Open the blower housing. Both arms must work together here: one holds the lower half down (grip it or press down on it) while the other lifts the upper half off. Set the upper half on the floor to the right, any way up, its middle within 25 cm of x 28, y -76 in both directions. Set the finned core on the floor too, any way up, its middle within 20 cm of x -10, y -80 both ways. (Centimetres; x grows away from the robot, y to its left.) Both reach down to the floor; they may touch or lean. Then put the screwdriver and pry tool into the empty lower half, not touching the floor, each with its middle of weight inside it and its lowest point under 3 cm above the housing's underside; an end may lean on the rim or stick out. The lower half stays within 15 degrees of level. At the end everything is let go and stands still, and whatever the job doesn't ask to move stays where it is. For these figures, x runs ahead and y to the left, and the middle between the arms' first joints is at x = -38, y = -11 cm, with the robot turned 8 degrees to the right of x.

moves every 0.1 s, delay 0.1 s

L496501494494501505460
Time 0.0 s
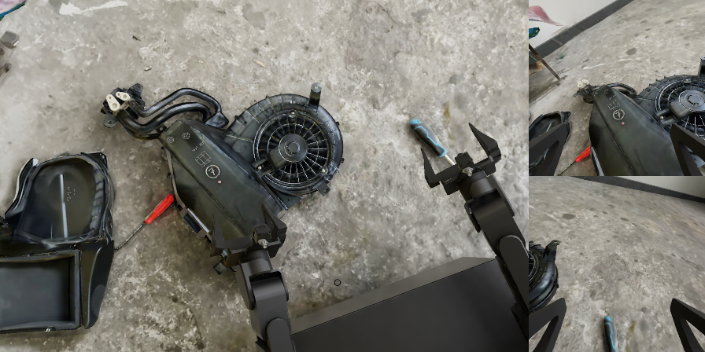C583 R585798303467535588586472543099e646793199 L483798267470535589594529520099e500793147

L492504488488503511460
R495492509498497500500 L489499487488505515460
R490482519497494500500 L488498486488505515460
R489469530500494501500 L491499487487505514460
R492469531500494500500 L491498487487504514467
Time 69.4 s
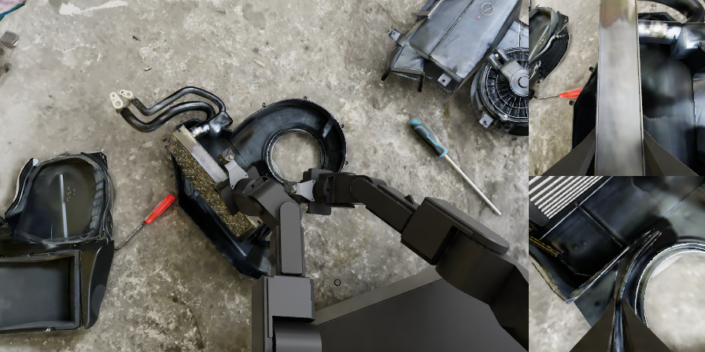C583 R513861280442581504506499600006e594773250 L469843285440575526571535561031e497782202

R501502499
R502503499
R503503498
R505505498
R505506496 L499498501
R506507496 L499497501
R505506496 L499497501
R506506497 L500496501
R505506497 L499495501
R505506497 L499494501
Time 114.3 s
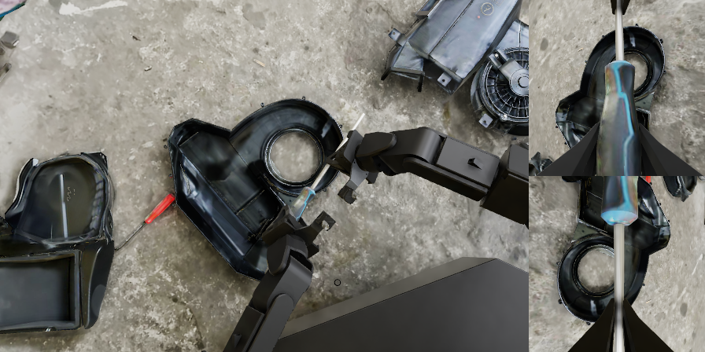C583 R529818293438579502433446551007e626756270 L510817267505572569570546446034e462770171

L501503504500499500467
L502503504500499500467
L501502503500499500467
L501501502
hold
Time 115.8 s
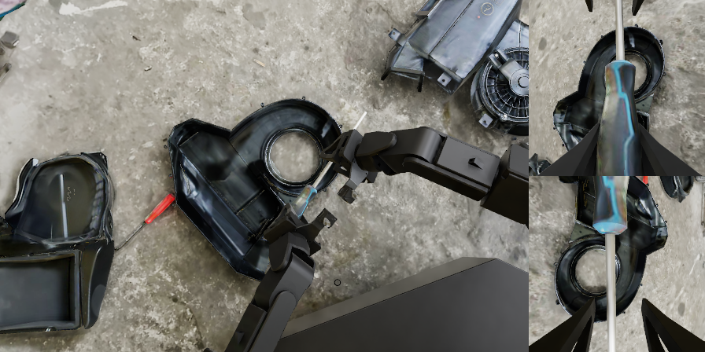C583 R529817294437578502434445551044e627755270 L511819268505573568571546446034e463772172

R503504500 L498498500
R502503501 L498499500
R511492500 L498499500
R520480499
R528475507500504500500
R533477518501508500500
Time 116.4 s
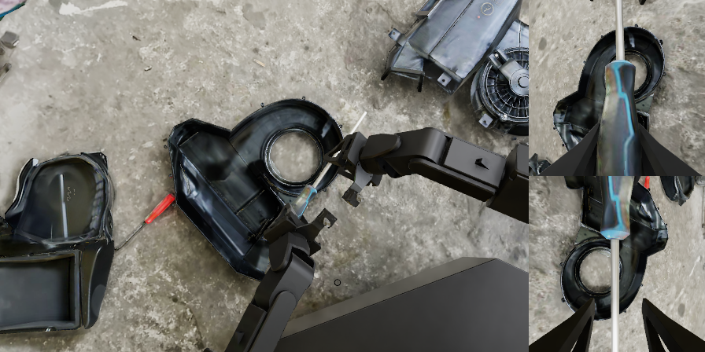C583 R530814291438578501432446550045e629755271 L511819268505573568571546446034e463772172

R530486520500510501500 L484497494497497499490
R527494519500510501500 L471495488494494498490
R528502517499511500500 L462491486494492498490
R521504511499508500500 L478492491497495498490
R521501513499508500500 L483493490496496497490
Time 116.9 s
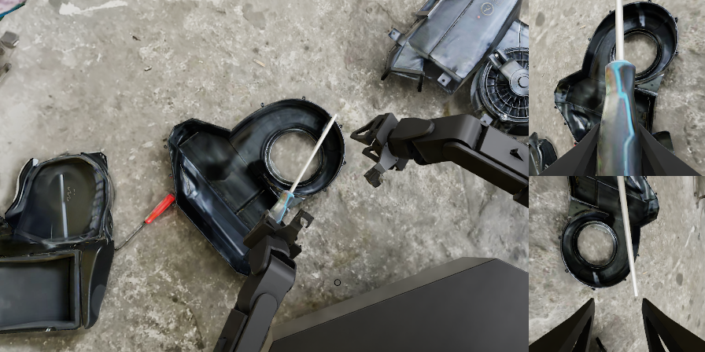C583 R544807302439578513442445560045e641753269 L498818264500578563576541449034e458767168

R524500516499510500500 L480494487494495495490
R530501520500512500500 L467491486494493497490
R526504514499509499500 L475493490496495498490
R523503512498508499500 L479494491496496498490
R523501516499510500500 L478495487494495496490
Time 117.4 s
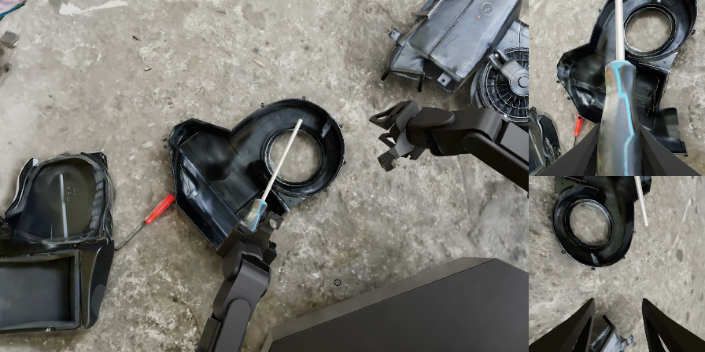C583 R552806310441578522452444568045e647754267 L486816259498584555583532453034e453761163

R530502522500512500500 L465493485493492498490
R528506515499509499500 L473495490495494499490
R518507507498505498500 L476497491496495498490
R508506501 L473499486493493496490
R506505500 L459497483492491498490e492487487
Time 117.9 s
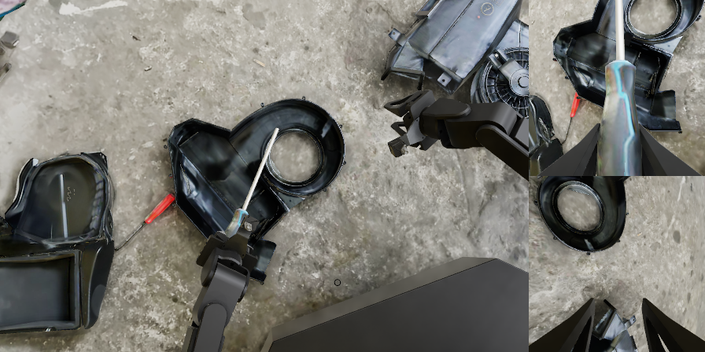C583 R559805316444577529460444573045e650754265 L476813253499589546588522458034e449756159

R505505500 L468498489495493499490e495492490
R505505500 L473500488495493498490
R505505500 L474502482492493496490
R505504500 L461501479491491498490
R504503500 L469501486494493499490
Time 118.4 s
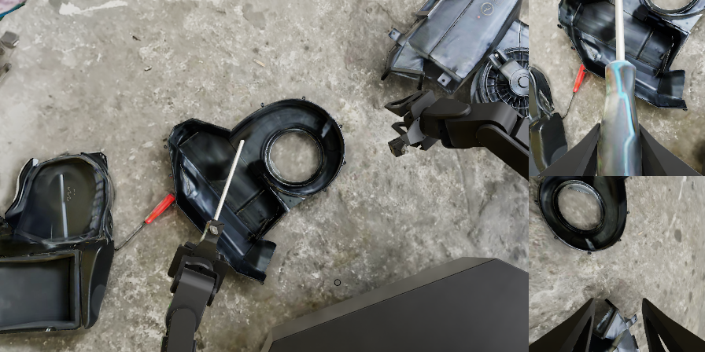C583 R560805315444578529461445573045e651754265 L462812246498594535593514466034e446750155

R503501501 L473501486495493498490
R503501501 L473500483493492496490
R503501501 L462499479492491498490
R502501501 L469500485495493499490
L473500485495493499490
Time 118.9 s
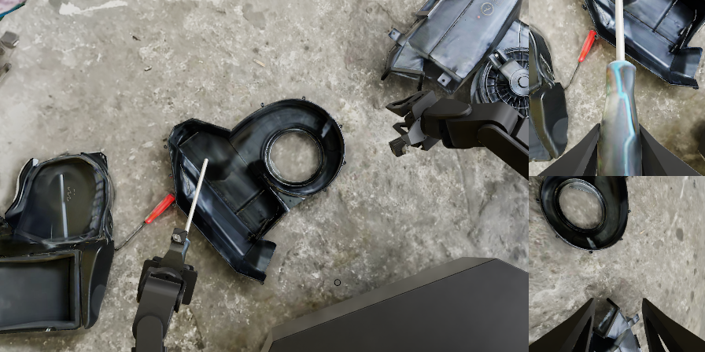C583 R561806316445578529461445574045e651754265 L448812237498597523597508476034e443744151

L473500481493492497490
L464500477492491497490
L470499484495493499490
L471499485495492499490
L472498483494492497490
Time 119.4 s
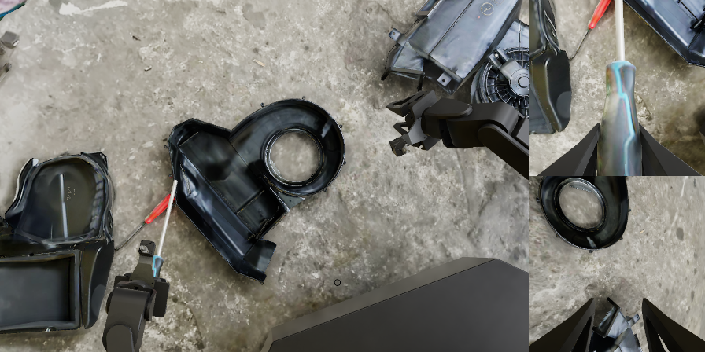C583 R561806316445578529461445574045e651754265 L437813228501599512599501485034e441739149

L463498479493490498490
L468496485496492499490
L471496487496493499490
L473497485495492497490
L470498484495491498490
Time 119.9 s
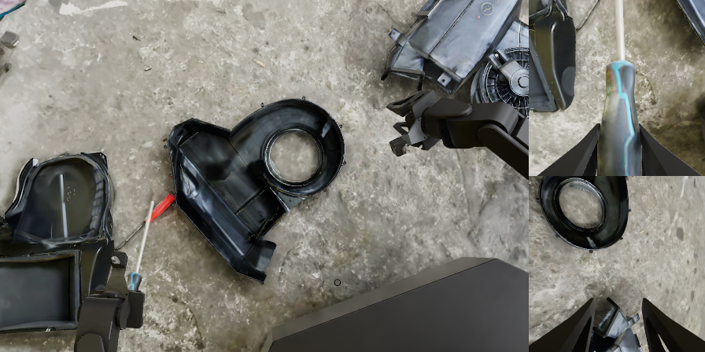C583 R561806316445578529461445574045e651754265 L426813220504600502600496495034e440736148

L472498483495492499490
L482497491497495499490
L486501494498496499490e496491506
L489504495499497499490e496492507
L487505490497497500490
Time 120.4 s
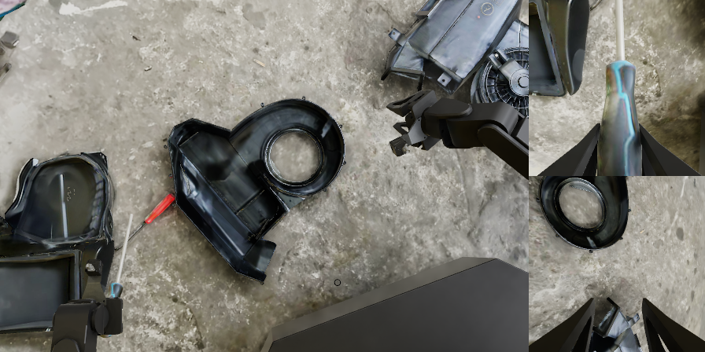C583 R561806316445578529461445574045e651754265 L418814215507600496600494504034e439734150

L488504490497497499490
L490503494498497499490
L492503497499497499490
L495505497499498499490
L496506497498498499490
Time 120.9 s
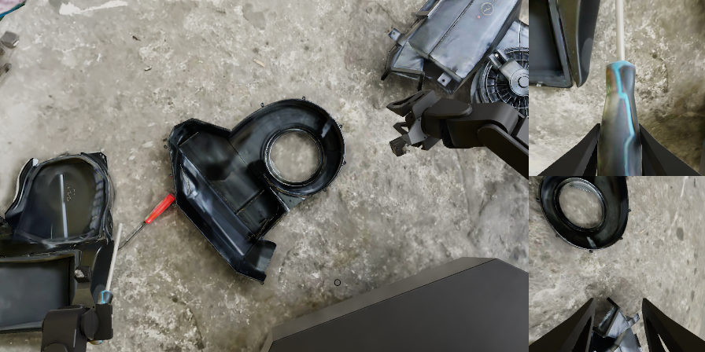C583 R561806316445578529461445574045e651754265 L413815212507600493600494507034e439733151

L498505499e498496508
L501504502e498496508
L501502501
L498499500
L498499500
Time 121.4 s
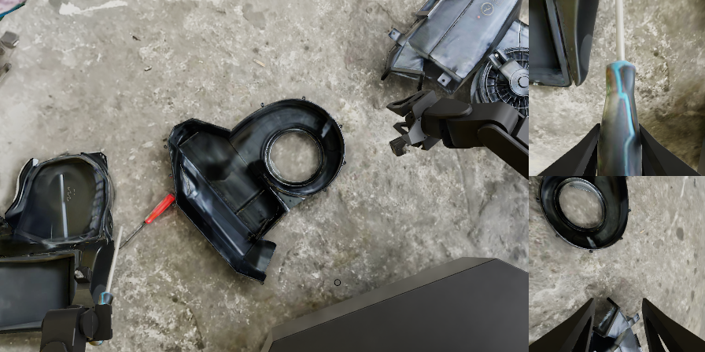C583 R561806316445578529461445574045e651754265 L413817211508599491599493508034e439733153

L498499501
hold
hold
hold
hold
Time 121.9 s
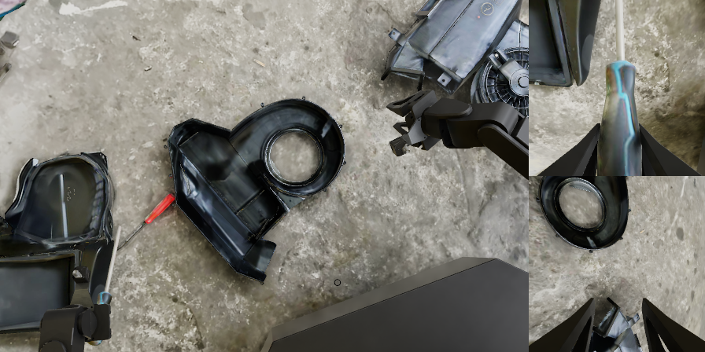C583 R561806316445578529461445574045e651754265 L412817211508599491599493508034e438733153

hold
L497507501502499500490
L495514501503499500490
L496517499
L502517501
L505522503
L504527502
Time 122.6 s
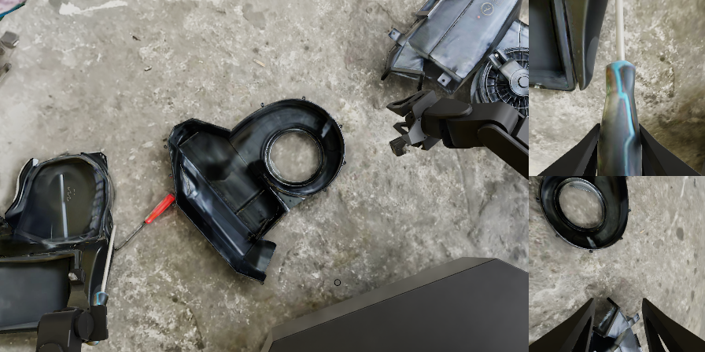C583 R561806316445578529461445574045e651754265 L409821211507600495599493510034e439735155

L504526501
L504522501
L502518502
L502518501
L507513497
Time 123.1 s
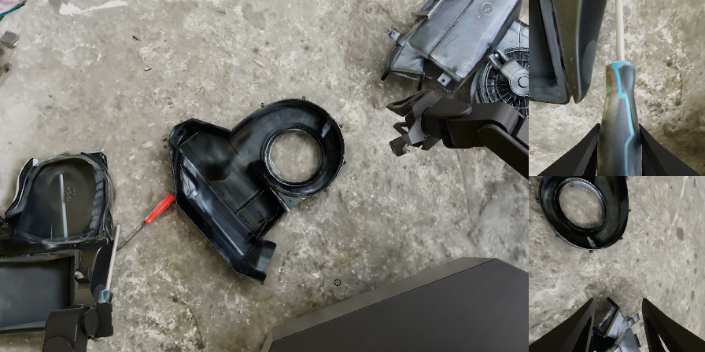C583 R561806316445578529461445574045e651754265 L409831211507600495599493510034e441739159

L511508493
L519505487
L525504481500503498490
L527501481500504499490
L527499485500503499490
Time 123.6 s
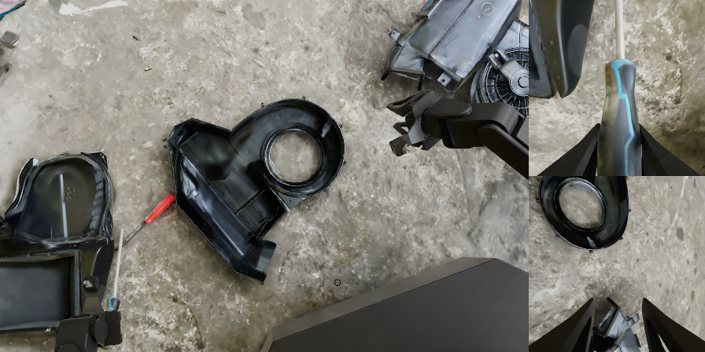C583 R561806316445578529461445574045e651754265 L413834206508600495599493512034e441740155

L530499489501504499490
L531500490501504499490
L534499492500503498490
L535499495501503498490
L537499498501504498490
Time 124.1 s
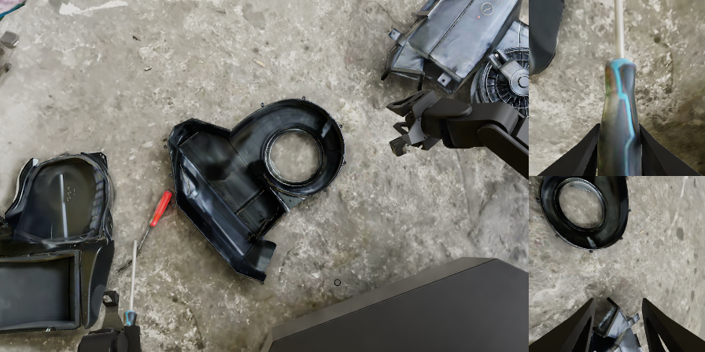C583 R561806316445578529461445574045e651754265 L424834199506600494599495512034e440735145

L537499499501503498490
L523484501501503498490
L510471501501503498490
L499459503502502500490
L501457502
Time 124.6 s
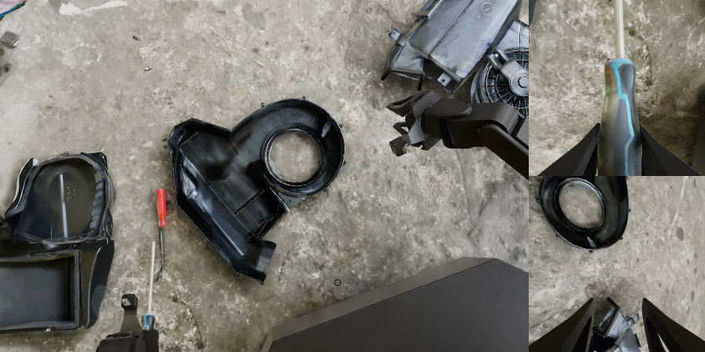C583 R561806316445578529461445574045e651754265 L432827197508599494599493511034e440730141

L510458501501503500490
L514459502501504499490
L512474502501504499490e500484492
L508490502
L508502500
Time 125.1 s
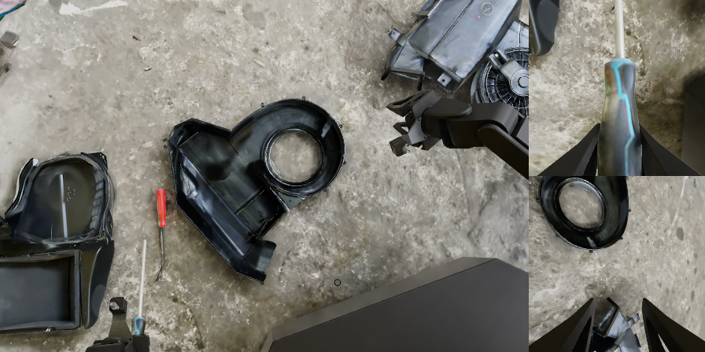C583 R561806316445578529461445574045e651754265 L432810198508600495599493511034e438717137

L508502501
L508501502
L508501502
L507502502
L504502501
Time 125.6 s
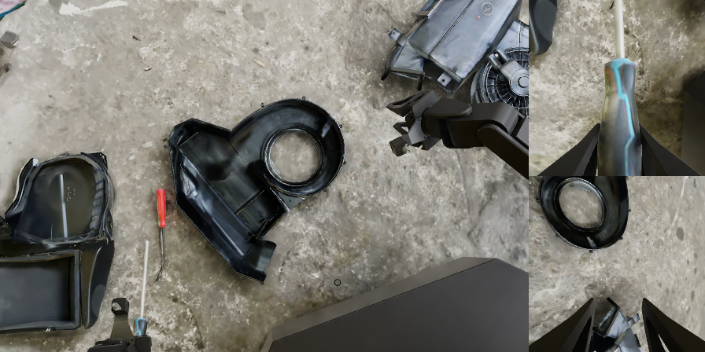C583 R561806316445578529461445574045e651754265 L433810197508600494599493510034e438717137

L503501501
hold
hold
hold
hold
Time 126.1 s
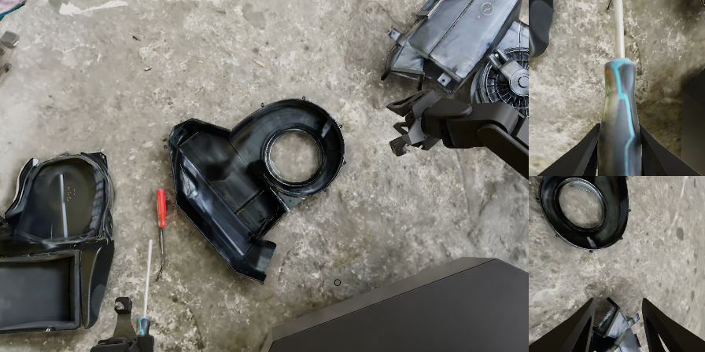C583 R561806316445578529461445574045e651754265 L434811198508600495599492509034e438718137

L506503513502497502490
L513506526505495503490
L523507537508496501490
L522503542508496502490
L517501541508495502490
L518502541509495502490
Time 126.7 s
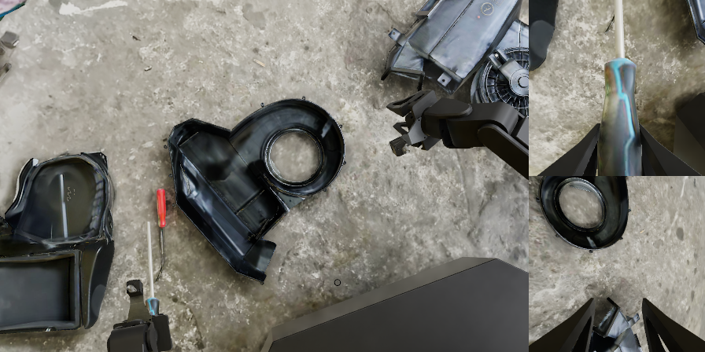C583 R561806316445578529461445574045e651754265 L440815209502600501598497519034e440729140

L518504539508495503490
L520504539508495502490
L521505538507495502490
L521507535506496502490
L522508536507496502490
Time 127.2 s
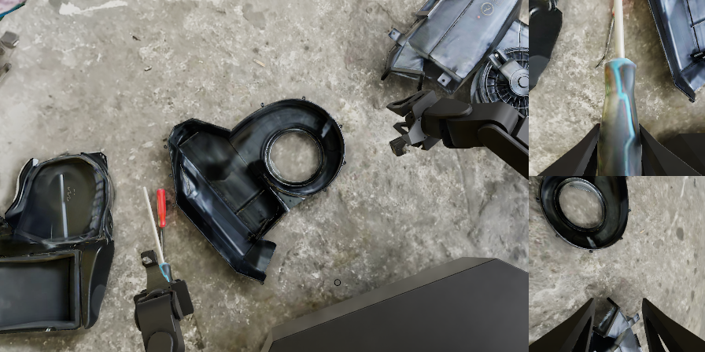C583 R561806316445578529461445574045e651754265 L448818226495599513595501530034e444744147

L520508535507496502490
L520509535506496502490
L517511534506494503490e517530525
L516513533505494503490e519529525
L516516531505493502490
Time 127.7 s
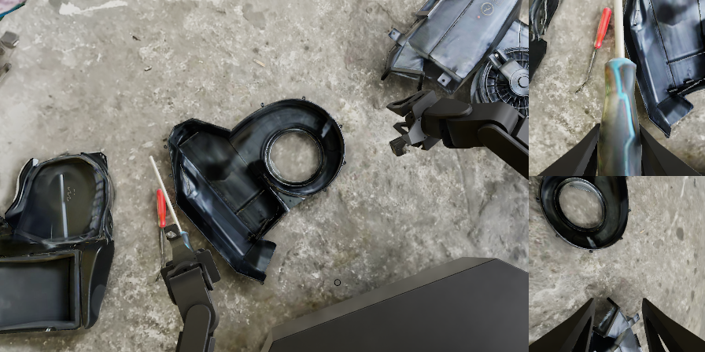C583 R561806316445578529461445574045e651754265 L458822242488596524592502539034e451758158

L512514533506493503490
L514516531505494503490
L516519529504494503490
L516519529504494503490
L515519530504494503490
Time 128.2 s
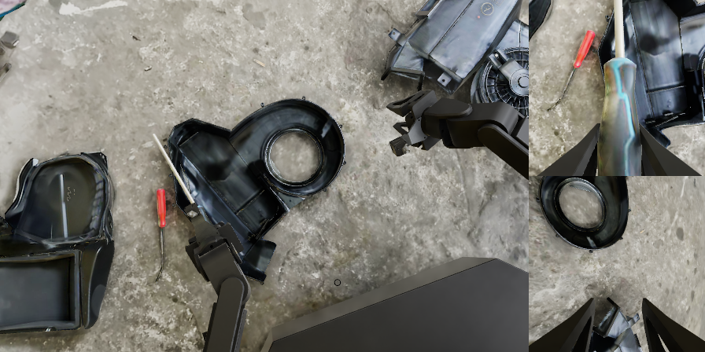C583 R561806316445578529461445574045e651754265 L467829257480592533587501550034e462770169

L515519530504494504490
L515520529504494504490
L516521528504494503490
L515521528504494504490
L514520528504493504490
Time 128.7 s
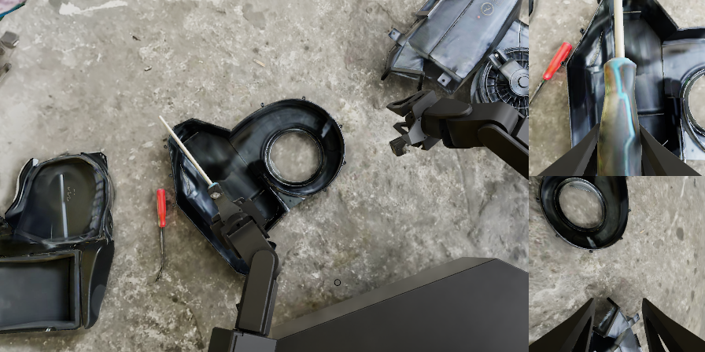C583 R561806316445578529461445574045e651754265 L475837270472587540581500558034e474779180

L513519529504493504490
L510522527503493503490
L508526523503493503490
L502520513500495502490
L499525503497498499490
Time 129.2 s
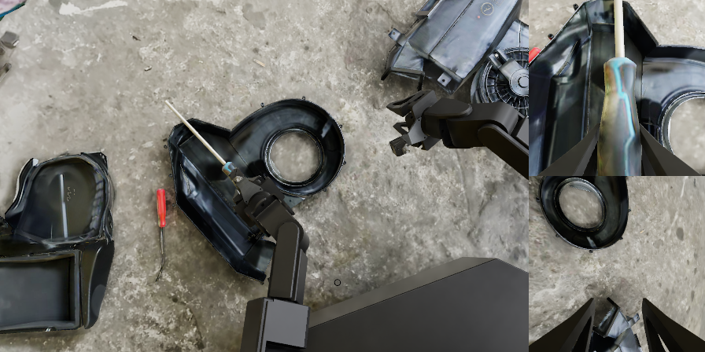C583 R561806316445578529461445574045e651754265 L484847284461580545574498567034e492784193

L494527502
L492520500e509499510
L497518500
L498516503
L498519500
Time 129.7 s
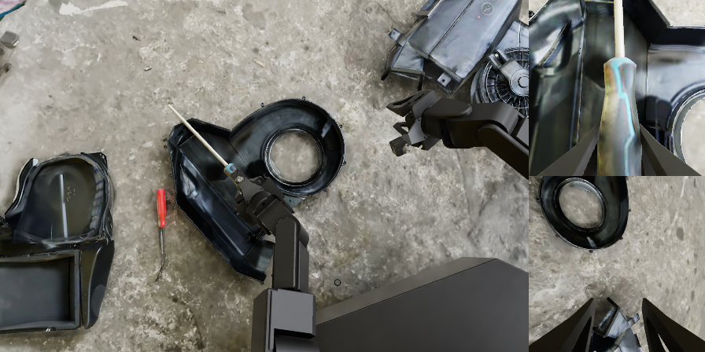C583 R561806316445578529461445574045e651754265 L484857284461581545574498567034e497785197

L496513500
L496508500
L498505501
L500505501
L500504501
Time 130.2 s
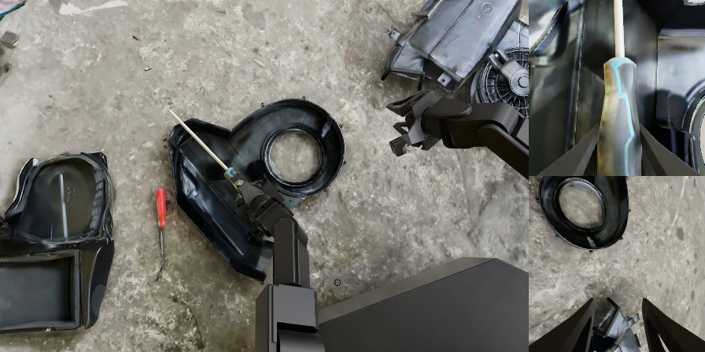C583 R561806316445578529461445574045e651754265 L484863283461581544574500567034e499784199

L500504500
L500505500
L501507498
L501506498
L500504499
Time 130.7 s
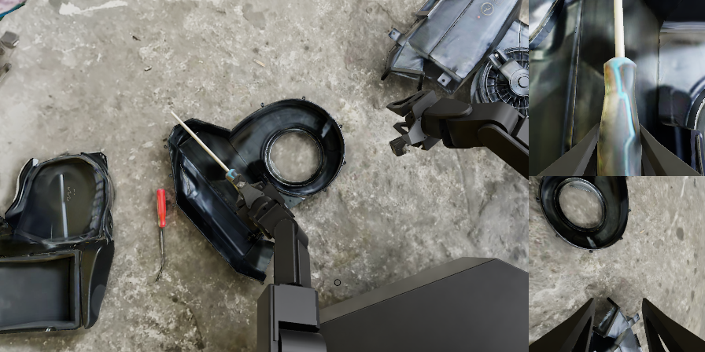C583 R561806316445578529461445574045e651754265 L484865282461581544574499567034e499784199

L500503500
L500502500
hold
hold
hold
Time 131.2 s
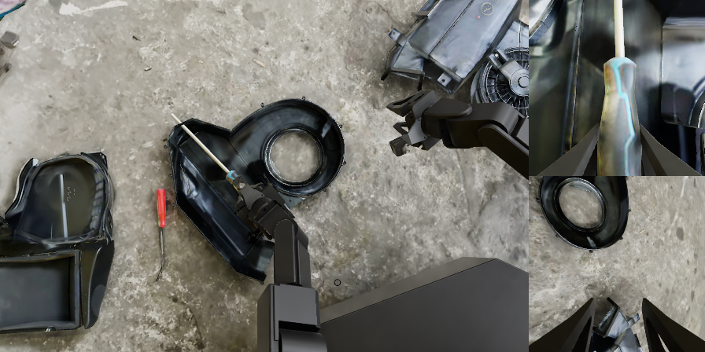C583 R561806316445578529461445574045e651754265 L484866281461581543574499568034e500784199

L499499502
L500497504
L500497504
L500499502
hold
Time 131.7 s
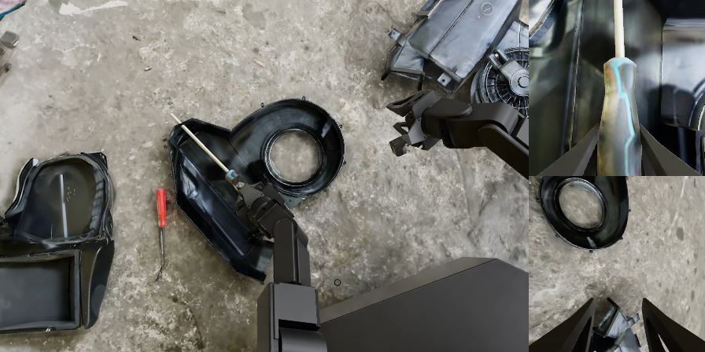C583 R561806316445578529461445574045e651754265 L484866282461581543574499568034e500784200

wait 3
L500502500
L500504499
L500503499500500500517
L501501500500500500517
L500500501500500500515
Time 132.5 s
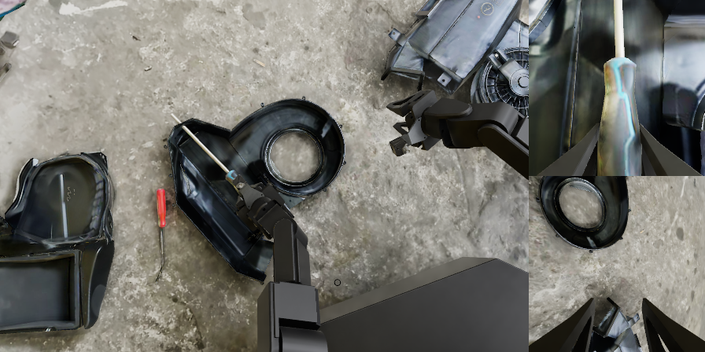C583 R561806316445578529461445574045e651754265 L484867282461581543574499567040e500784200

hold
L501502499
L501502498
L501502498
L501487497
L500472497
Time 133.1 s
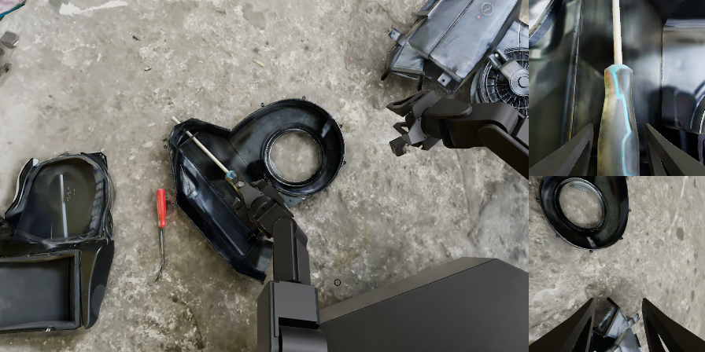C583 R561806316445578529461445574045e651754265 L484867281461582542573500568048e499784200

L496458504504502502500
L487458501504502503500
L476467499502507502531
L468476497499512501531
L459482493497512502518
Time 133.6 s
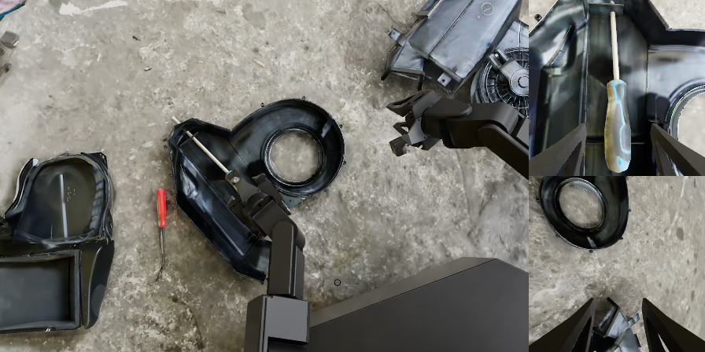C583 R561806316445578529461445574045e651754265 L482852282466583543577498564069e491784193

L456482493498512503500
L459478499499512502500
L460477499499512501500
L471483499500507502500
L472486492499507502500
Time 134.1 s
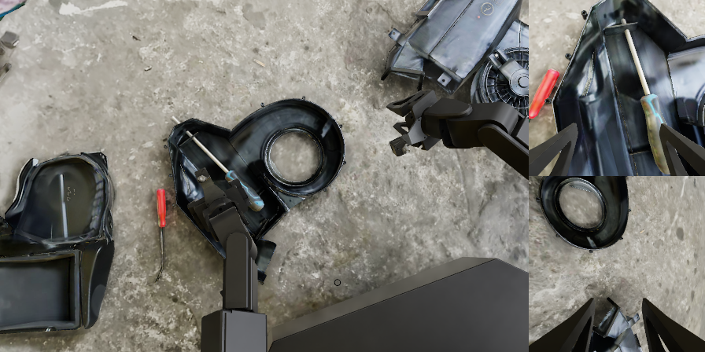C583 R561806316445578529461445574045e651754265 L464846280475586545588500547079e474776187

L475487487497512500500
L465484484497512501500
L459483478497511502500
L467485474497512502500e475483474
L474489471497512501500e479485474
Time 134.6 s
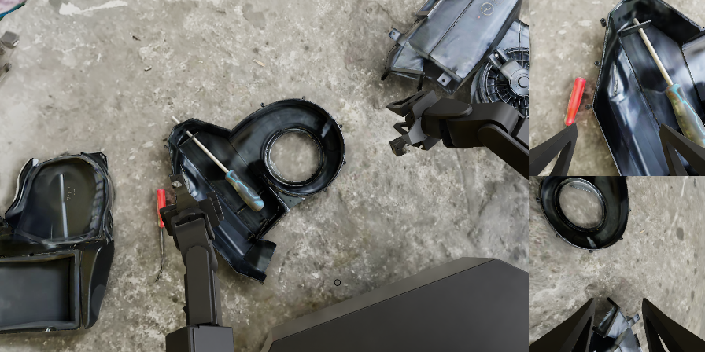C583 R561806316445578529461445574045e651754265 L453841273487589544596500529079e463769180

L477491468497510501500
L478495460496510501500
L479495458496511500500
L485497470497507501500
L485499472497509501500
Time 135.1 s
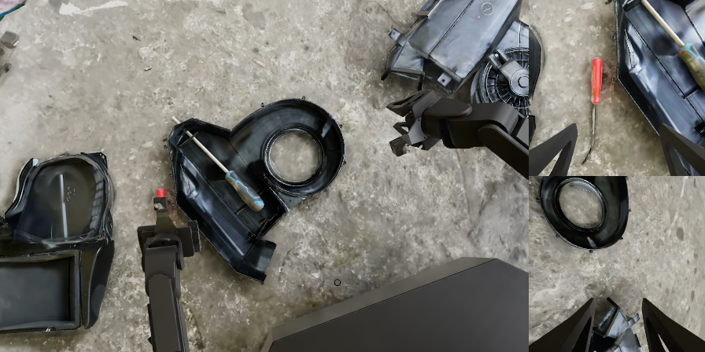C583 R561806316445578529461445574045e651754265 L443838259496591541599500510079e453761170

L490503468496515499500
L484506467494509501500
L478516470495500503500
L487524478
L494534480496500501500
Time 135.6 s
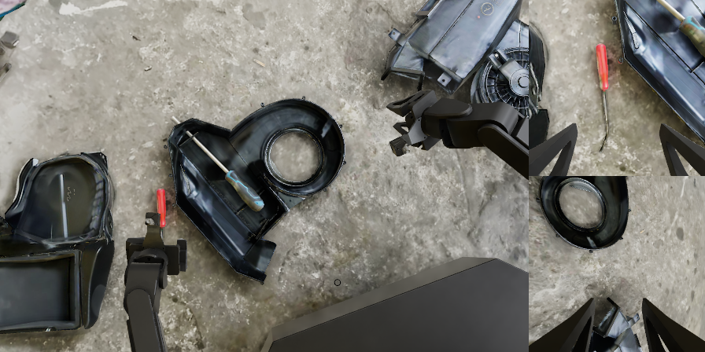C583 R561806316445578529461445574045e651754265 L439839252503591541600499496079e450757166

L497537483495500501500
L502532489496500500500
L500518492
L495511495
L495510497
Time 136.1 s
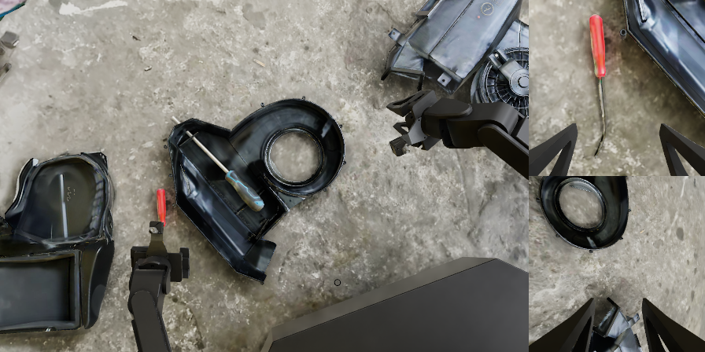C583 R561806316445578529461445574045e651754265 L439851247503592538600498497079e453760169

L498512497
L500512496
L498510496
L496509496
L497510496
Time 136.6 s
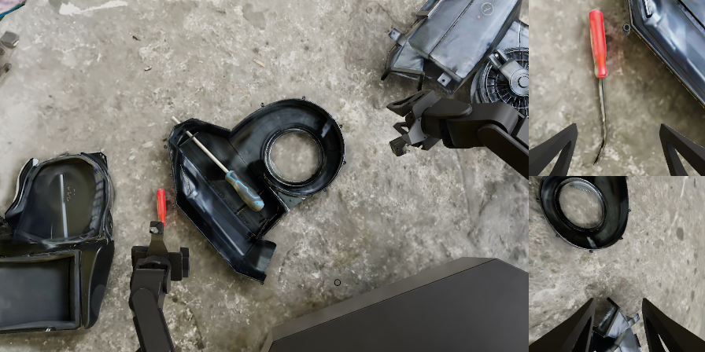C583 R561806316445578529461445574045e651754265 L439855248503592539600498497079e454761172

L498509496
L499506496
L498503496
L498501497
L498501497
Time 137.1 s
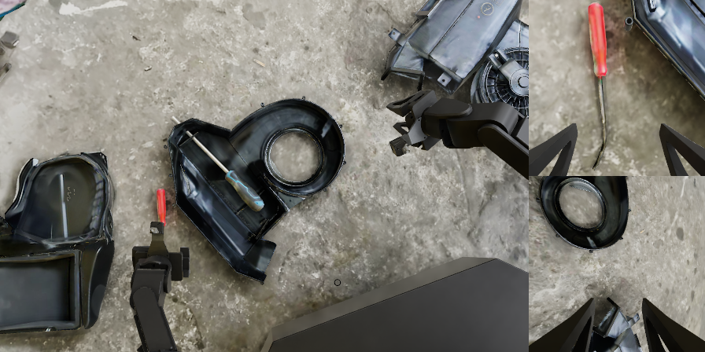C583 R561806316445578529461445574045e651754265 L439857248503592538600498498079e455762174

L498501497
L498501497
L498501498
L498500498
L498500499
hold
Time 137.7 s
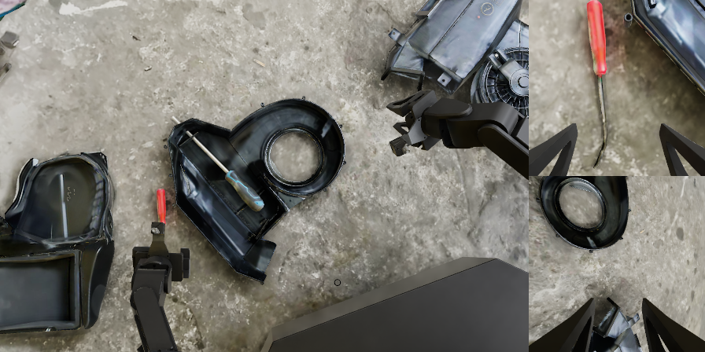C583 R561806316445578529461445574045e651754265 L439858247502593537600499497079e455762174

L498500499
L498500499
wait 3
L500503500
L500506500
L501508499
L505510501
L506510502
L505509502
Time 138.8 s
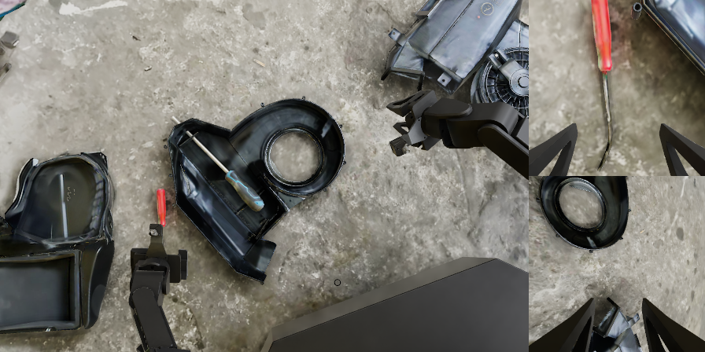C583 R561806316445578529461445574045e651754265 L437860246501593537600500497079e455762176

L504509501
L504510501
L504510501
L504509501
L504509501
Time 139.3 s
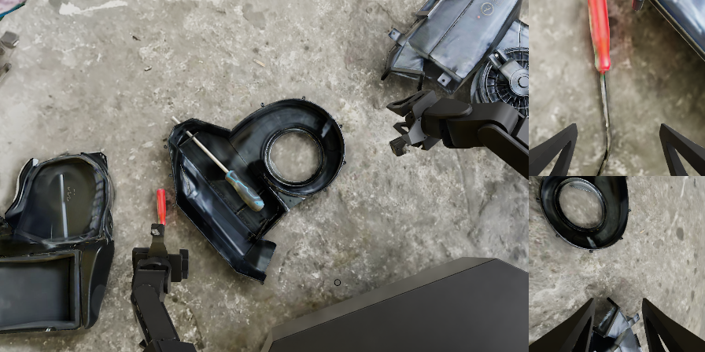C583 R561806316445578529461445574045e651754265 L437864247501593538600500497079e457763180

L504510501
L505510501
L505510501
L504510500
L505508499
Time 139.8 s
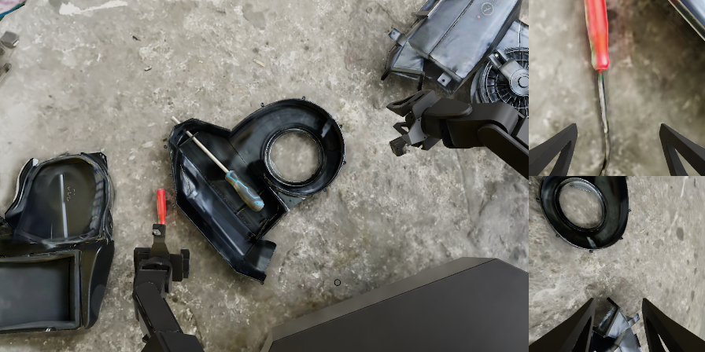C583 R561806316445578529461445574045e651754265 L437868247501593538600500496079e460764185

L507507497
L508506497
L510506497
L512508495
L513508494
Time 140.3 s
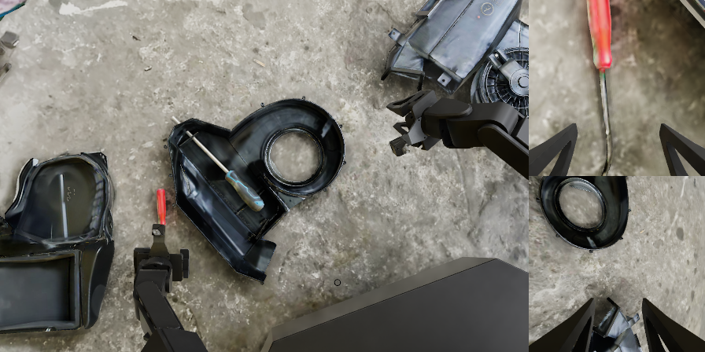C583 R561806316445578529461445574045e651754265 L437869246500593537600501497079e460765186

L515507496
L514506498
L512505498
L511506496
L512506496
